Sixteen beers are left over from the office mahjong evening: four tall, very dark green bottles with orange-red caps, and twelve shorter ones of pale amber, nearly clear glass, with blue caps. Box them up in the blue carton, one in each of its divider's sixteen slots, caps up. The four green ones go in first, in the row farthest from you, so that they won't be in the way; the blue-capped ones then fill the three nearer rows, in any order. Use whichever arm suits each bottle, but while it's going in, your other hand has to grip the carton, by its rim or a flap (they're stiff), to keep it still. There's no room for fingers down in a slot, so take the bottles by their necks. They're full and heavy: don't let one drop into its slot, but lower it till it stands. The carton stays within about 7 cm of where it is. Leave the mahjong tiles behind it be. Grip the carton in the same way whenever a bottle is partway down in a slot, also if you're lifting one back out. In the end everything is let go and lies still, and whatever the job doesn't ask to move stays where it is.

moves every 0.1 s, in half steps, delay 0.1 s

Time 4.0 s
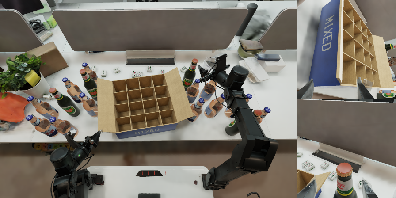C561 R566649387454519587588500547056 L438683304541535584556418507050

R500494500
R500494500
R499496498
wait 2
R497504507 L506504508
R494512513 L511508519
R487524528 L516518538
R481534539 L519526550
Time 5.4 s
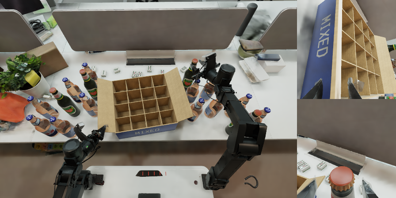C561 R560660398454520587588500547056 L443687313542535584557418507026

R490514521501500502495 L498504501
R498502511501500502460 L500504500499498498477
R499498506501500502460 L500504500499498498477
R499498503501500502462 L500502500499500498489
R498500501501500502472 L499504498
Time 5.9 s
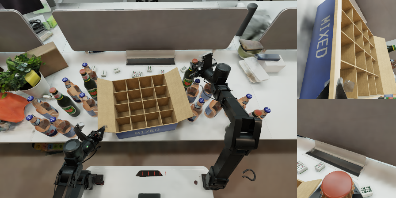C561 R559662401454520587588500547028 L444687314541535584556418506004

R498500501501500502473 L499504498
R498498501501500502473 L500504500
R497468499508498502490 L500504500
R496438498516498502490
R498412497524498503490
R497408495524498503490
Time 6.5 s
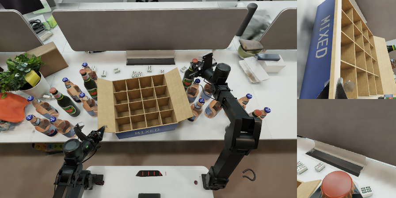C561 R559662401454520587589500546028 L443687314542535584556418506004

R496384493523498502490
R495356489522498500490
R495360489524498500490
R494348484528498498490
R495346482526498499490
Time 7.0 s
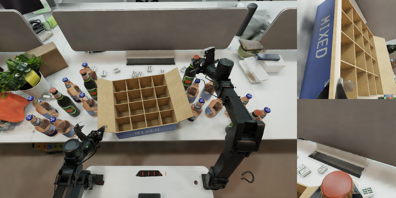C561 R559654401454522586589503546028 L443687314542535584556418506004

R497352478523500499490
R495346474525502498490
R495340472525504498490
R495346472523506499490
R495344467523506499490
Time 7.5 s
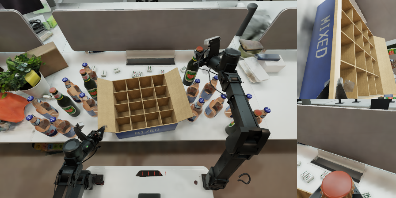C561 R558636399457523587590503543028 L443687314542535584556418506004

R497346466523508499490
R495352465522508500490
R487350463523506502490
R479350461523506502490
R480374467523502502490
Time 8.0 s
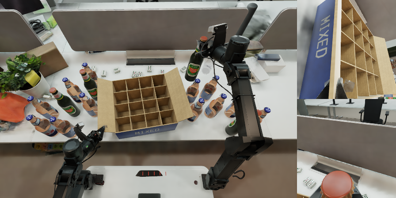C561 R557619395463524590593503538028 L443687314542535584556418506004

R471400474520500501490
R461416478517500501490
R451426480517500501490
R434424477521496503490
R429428480524494503490
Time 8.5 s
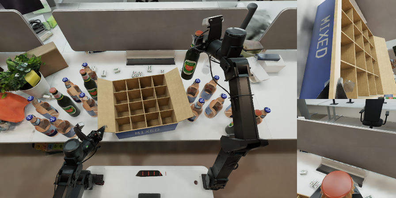C561 R547612392463527589593502537028 L443687314542535584556418506004

R431436484525496505490
R437444489523498506490
R442446493525500505490
R442442496526500507490
R441444498527500508490
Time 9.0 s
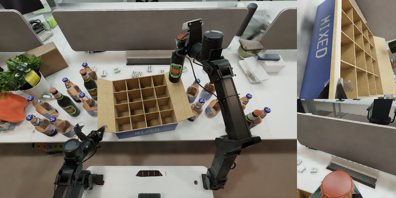C561 R528616390460529587591502541028 L443687314542535584556418506004

R440448500527500508490
R440448500526500509490
R442446500526500509490
R443446502527498511490
R445444503527498511490
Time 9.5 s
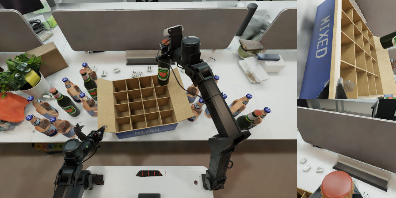C561 R512624391458530586590501544028 L443687314542535584556418506004

R445446503527500511490
R443446502525500512490
R450438500526498514490
R468424500527498515490
R478420500529500514490
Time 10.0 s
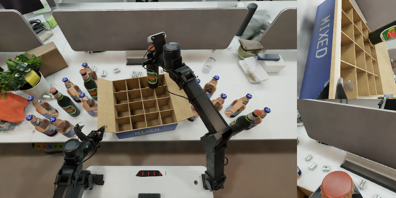C561 R499633392456532584588500547028 L443687314542535584556418506004

R483416499530500516490
R485416503530500516490
R487422502527500515490
R487426499526498514490
R491426497525498512490
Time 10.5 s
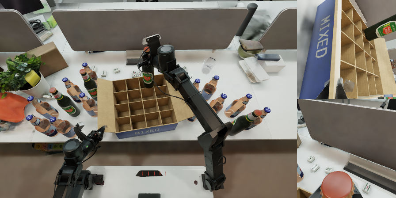C561 R494635393455530584588500548028 L443687314542535584556418506004

R494430499523498513490
R496434498523500513490
R496438498523500513490
R498442497519500511490
R501442494517500510490
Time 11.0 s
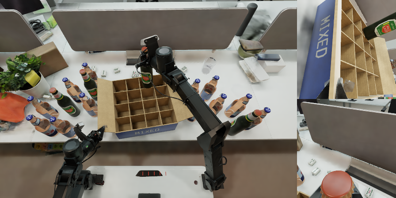C561 R492635393453526584587500548028 L443687314542535584556418506004

R504442495516500509490
R504442495516500509490
R504442495516500509490
R504442495516500509490
R504442495516500509490
R504444495516500509490
R504448495516500509490
R504452495513500508490
R504462495509500506490
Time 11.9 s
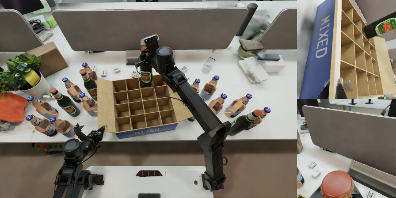C561 R492632393453523585587500549028 L443687314542535584556417506004

R502476496505500504490
R500490500
R500494500
R500496500
hold
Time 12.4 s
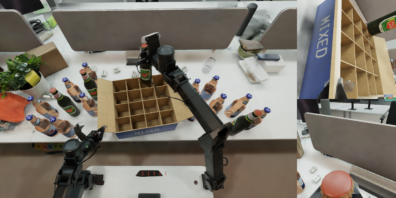C561 R492628393452519586587500549028 L443687314542535584556417506004

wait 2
R502508499
R502514499
R502522499
R502526499
R501532502
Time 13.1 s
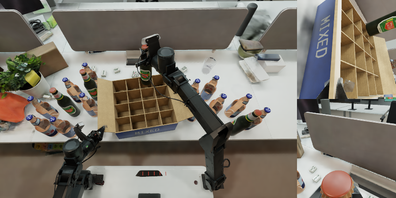C561 R492632392452519586587500549028 L443687314542535584556417506004

R501536502
R499550503
R499564503
R499572503
R501568502
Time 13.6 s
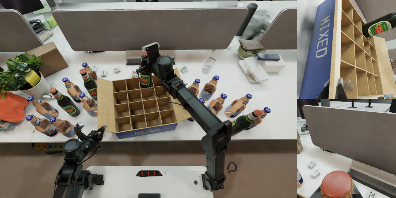C561 R492643392452519586587501549028 L443687314542535584556417506004

R500542500
R500526500
R501522502507500503490
R501528502
R500532500
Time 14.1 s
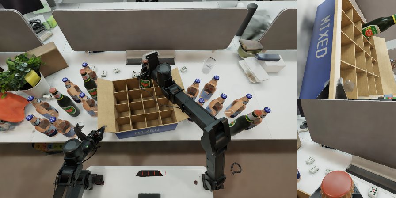C561 R492653392452518586587501549028 L443687314542535584556417506004

R499526503
R499522503
R499522503
R499530503
R501536504
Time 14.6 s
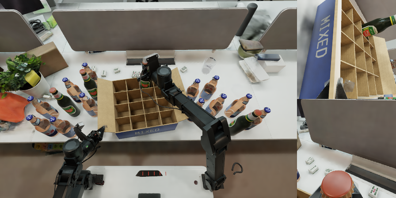C561 R492655392452516586587501549028 L443687314542535584556417506004

R499536503
R499530503
R499522503
R499516503
R499516503
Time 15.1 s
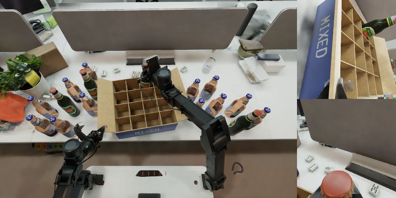C561 R492658392452516586587501549028 L443687314542535584556417506004

R501518504
R499518503
R499516503
R498512501
R500506500
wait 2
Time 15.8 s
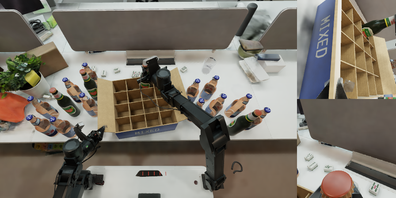C561 R492660392452518586587501549028 L443687314542535584556417506004

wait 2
R498516501496500498490
R499534503493500497490
R499532503493500497521
R498522501496500498521
R500524500495500496518
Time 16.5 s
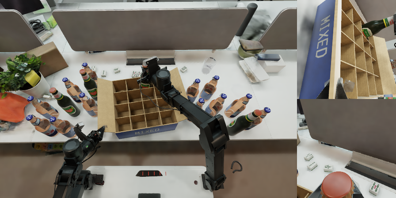C561 R491657393452513586587501549037 L443687314542535584556417506004

R501566497479500487500
R502592499472500483500
R502596499472500483500
R501584497476500485500
R507554488481500489508
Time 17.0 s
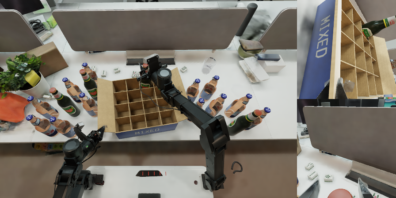C561 R491655393451511587587501549048 L443687314542535584556417506004

R513518479488500493508
R525486462493500497505
R534468451
R544476447
R550490449495502496500
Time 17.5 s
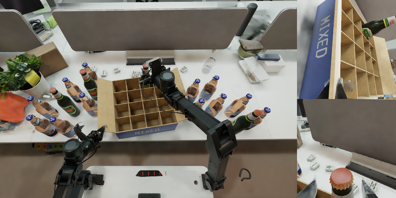C561 R496655386451515586587501549055 L443687314542535584556417506004

R557502452492504496500
R558504454492504496500
R561506454493504497500
R562510456493504497500
R560512457494504494500
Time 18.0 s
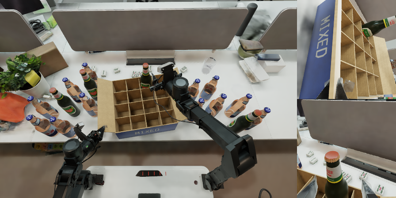C561 R509652375454517587589501546055 L443687314542535584556417506004

R560510457495504496500
R559512455492504496500
R562514456492504496500
R562516456492506496500
R562518456491506497500
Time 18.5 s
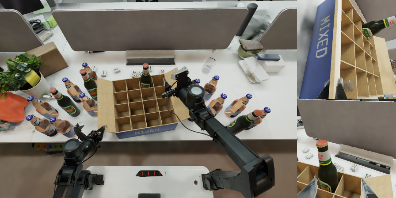C561 R526650364459517589591500542055 L443687314542535584556417506004

R559518455491506497500
R560518457491506497500
R560518457491506497500
R560520457489508495500
R560520457489508495500
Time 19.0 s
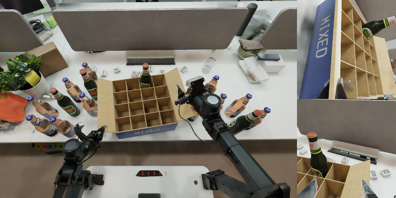C561 R539650356464518591593500537055 L443687314542535584556417506004

R560522457491508497500
R560524457489510498500
R560524457489510498500
R560522457489510498500
R560524457489512498500
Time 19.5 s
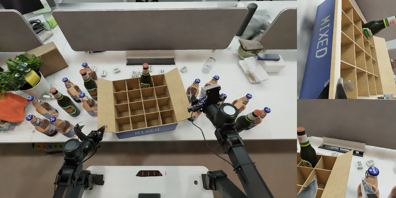C561 R554649346472519594596499529055 L443687314542535584556417506004

R560524457487512499500
R560524457487514499500
R560526457487514499500
R560526457487516499500
R560526457488518501500
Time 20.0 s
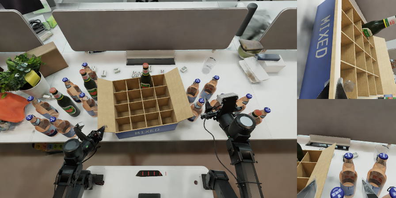C561 R572649336486521597599499515055 L443687314542535584556417506004

R558524457487518502500
R558524457488520503500
R559524458488520503500
R559522458489522502500
R559524458489522505500
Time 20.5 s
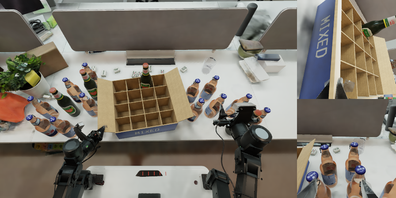C561 R585649327502523597600499499055 L443687314542535584556417506004

R559522458489524505500
R559522458491526504500
R558520457492526506500
R554516459492526506500
R533518473493516507500
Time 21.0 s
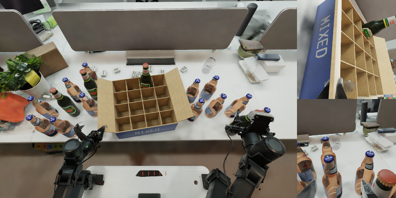C561 R601650317524524594597498476055 L443687314542535584556417506004

R527516479494514506500
R527514479494514506500
R529516478494516506500
R521516481494512506500
R514516488494508506500
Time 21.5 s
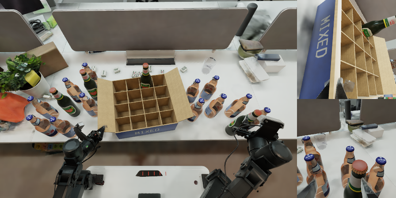C561 R609650312537524590593498463055 L443687314542535584556417506004

R511516491494506506500
R511516491496506508500
R512516489496508508500
R512516489496506508500
R512516489496506508500
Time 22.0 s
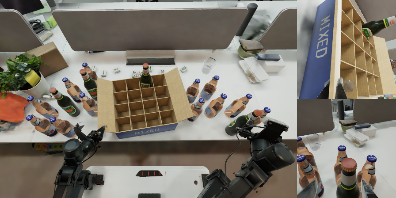C561 R612650310541525588591498458055 L443687314542535584556417506004

R509516492496506508500
R502514496496502505500
R501514497496502505500
R501514497494502506500
R501516497496502508500
R501516497496502508500
